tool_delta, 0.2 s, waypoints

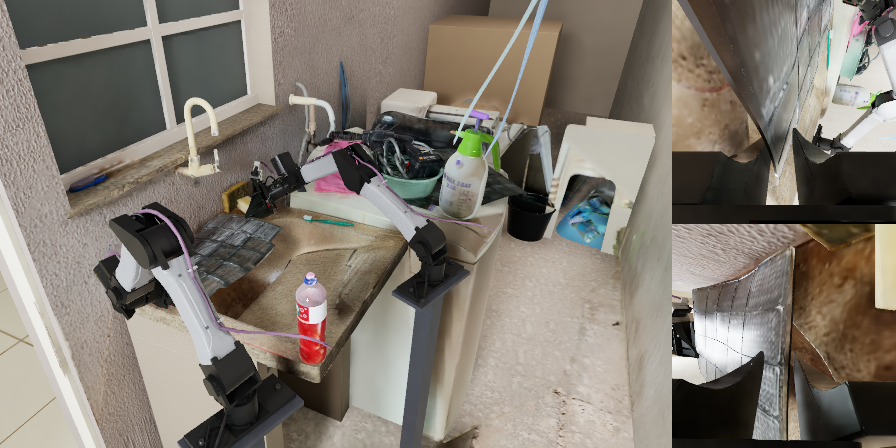R -282 764 1349, -89 40 -23, 19 78 60, 30. L -377 763 977, 38 35 86, 27 -93 26, 20. Camera 795, 0 51 86, 100 0 0

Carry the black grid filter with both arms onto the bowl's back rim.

R504505496498502499510 L495501503513498501509
